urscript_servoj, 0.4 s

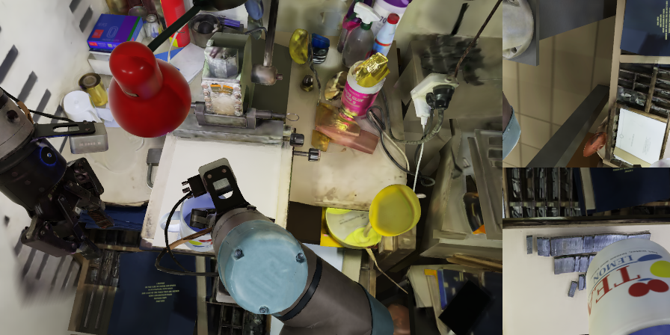R joints -22 -83 -130 -33 70 63, 384 73 287, 47 23 -85, -7 97 22, 8. L joints -60 -73 -110 -114 79 115, 296 238 376, -29 -40 -87, 93 8 -35, 48. Camera 171 5 877, 46 6 -88, 13 -99 0
servoj([-0.3873, -1.4466, -2.2679, -0.5709, 1.2277, 1.1039]) # right
rq_move(230) # right
servoj([-1.0442, -1.2694, -1.9169, -1.9965, 1.3780, 2.0016]) # left
rq_move(114) # left

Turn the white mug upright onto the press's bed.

servoj([-0.3901, -1.8247, -1.9405, -0.6779, 1.1377, 1.0328]) # right
rq_move(255) # right
servoj([-1.1701, -1.2039, -1.7400, -1.7121, 1.5806, 1.0415]) # left
rq_move(115) # left
